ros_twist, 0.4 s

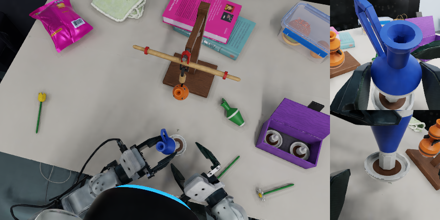R 209 -31 95, 64 75 -16, 73 -54 43, 79. L 216 18 130, 72 -69 6, -69 -73 -2, 42. Camera 88 -9 693, 36 9 -93, 25 -97 0

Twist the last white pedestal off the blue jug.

right_twist: {linear: {x: 0.036, y: 0.043, z: -0.015}, angular: {x: 0.00, y: 0.03, z: 0.00}}
right_gripper: {position: 0.080}
left_twist: {linear: {x: 0.000, y: 0.000, z: 0.000}, angular: {x: 0.00, y: 0.00, z: 0.00}}
left_gripper: {position: 0.028}
